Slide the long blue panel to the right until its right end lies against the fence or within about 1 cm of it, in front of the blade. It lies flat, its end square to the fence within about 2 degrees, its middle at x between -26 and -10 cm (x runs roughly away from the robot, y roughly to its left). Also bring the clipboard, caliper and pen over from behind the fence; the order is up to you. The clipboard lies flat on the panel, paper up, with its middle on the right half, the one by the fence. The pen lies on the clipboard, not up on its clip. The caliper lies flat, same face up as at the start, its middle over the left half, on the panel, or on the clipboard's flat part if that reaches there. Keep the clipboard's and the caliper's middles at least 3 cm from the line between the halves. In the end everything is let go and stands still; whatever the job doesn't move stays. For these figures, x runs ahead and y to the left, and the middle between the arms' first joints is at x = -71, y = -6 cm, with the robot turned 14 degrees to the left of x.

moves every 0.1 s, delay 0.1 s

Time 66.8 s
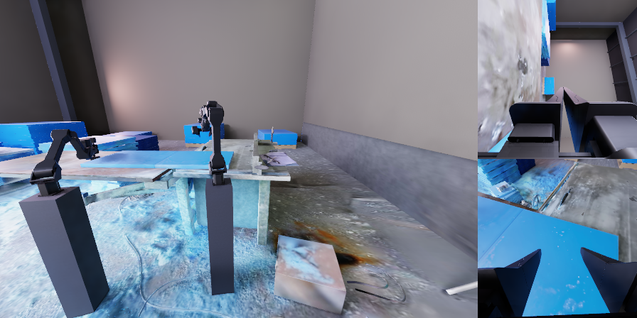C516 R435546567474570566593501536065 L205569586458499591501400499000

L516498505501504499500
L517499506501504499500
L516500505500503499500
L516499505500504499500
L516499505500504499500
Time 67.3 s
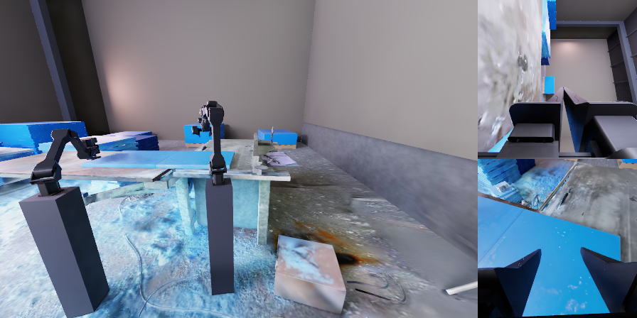C516 R435546567474570566593501536065 L207569587459500591500400500000

L517499506501504499500
L517499505501504499500
L516499505501504500500
L517500505500504499500
L517500505500504499500
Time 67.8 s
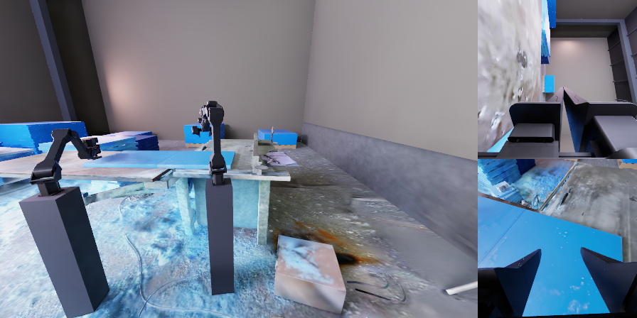C516 R435546567474570566593501536065 L209569587460499592501400499000

L516500505500504499500
L516500505500503499500
L516499505501503499500
L517499505501504499500
L517499505500504499500
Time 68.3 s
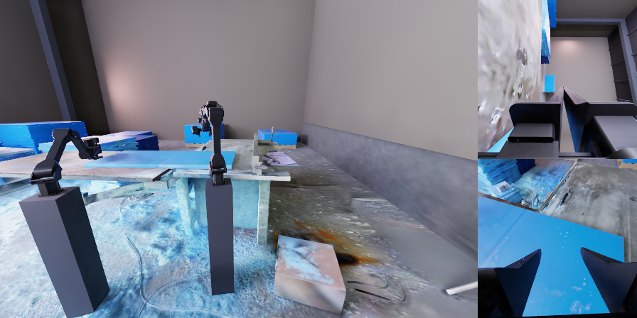C516 R435546567474570566593501536065 L211569587460499592500400499000

L517500505500504499500
L516500505500504499500
L517500505501504500500
L517500505501504499500
L516500505500504499500
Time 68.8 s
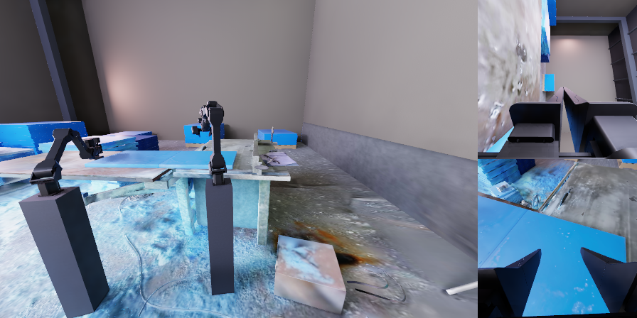C516 R435546567474570566593501536065 L212569588462499592501400499000

L517500505500504499500
L517500505500504499500
L517500504500504499500
L517499505500504499500
L516499504500504499500
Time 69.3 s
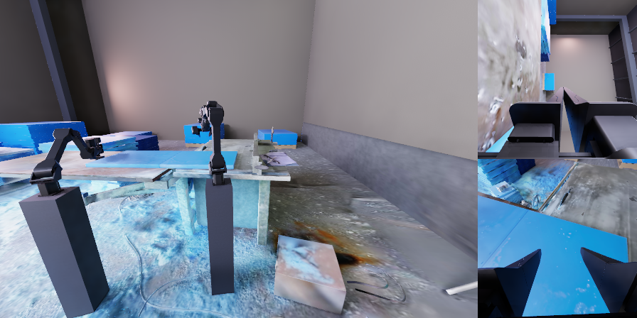C516 R435546567474570566593501536065 L214569588463500593500400500000

L517498505501504500500
L517499505501504500500
L517499505501504499500
L517500504500504499500
L517499504500504499500
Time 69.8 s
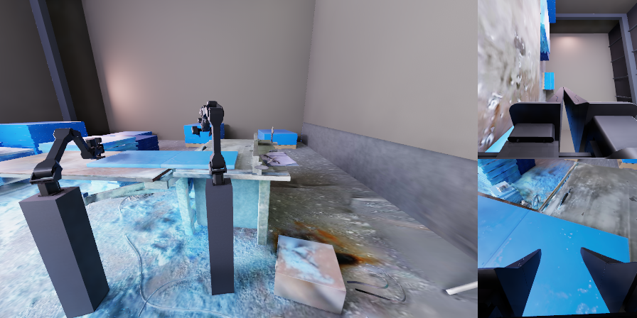C516 R435546567474570566593501536065 L216569588464499593501400499000

L518500505500504499500
L516499505501504499500
L517499505501504499500
L516500504500504499500
L517500504500504499500
